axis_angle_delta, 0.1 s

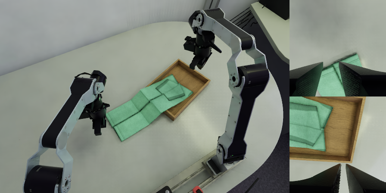R 353 -454 142, -11 -17 -98, 37 -92 12, 9. L 356 34 75, -7 3 -100, 92 -39 -7, 29. Camera 50 14 733, 43 -25 -87, -50 -86 0

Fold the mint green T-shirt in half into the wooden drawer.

right position: -0.6 2.1 -2.9; rotation: 0.87 -0.49 -0.01 5.1; gripper: 2.2
left position: 0.0 0.0 0.0; gripper: 3.0
